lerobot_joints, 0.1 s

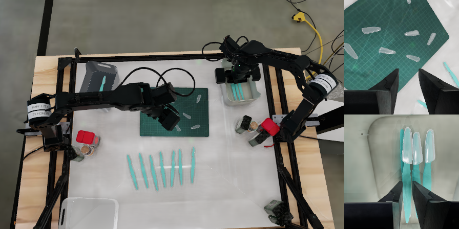R joints -52 104 64 -52 -1 36, 233 -271 25, -4 0 -100, 4 -100 0, 11. L joints 11 109 85 -45 4 -36, 74 27 110, -1 -38 -92, -68 -68 28, 24. Camera -168 15 1017, 26 -2 -97, -4 -100 1
{"right_j1.pos": -51.7, "right_j2.pos": 103.8, "right_j3.pos": 63.7, "right_j4.pos": -51.8, "right_j5.pos": -0.5, "right_j6.pos": 36.0, "right_grip.pos": 13, "left_j1.pos": 11.3, "left_j2.pos": 109.0, "left_j3.pos": 85.2, "left_j4.pos": -45.4, "left_j5.pos": 4.3, "left_j6.pos": -36.3, "left_grip.pos": 31}

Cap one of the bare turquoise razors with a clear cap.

{"right_j1.pos": -51.6, "right_j2.pos": 104.1, "right_j3.pos": 63.2, "right_j4.pos": -51.0, "right_j5.pos": -0.5, "right_j6.pos": 36.2, "right_grip.pos": 0, "left_j1.pos": 12.1, "left_j2.pos": 116.2, "left_j3.pos": 94.2, "left_j4.pos": -53.6, "left_j5.pos": 3.5, "left_j6.pos": -58.3, "left_grip.pos": 31}
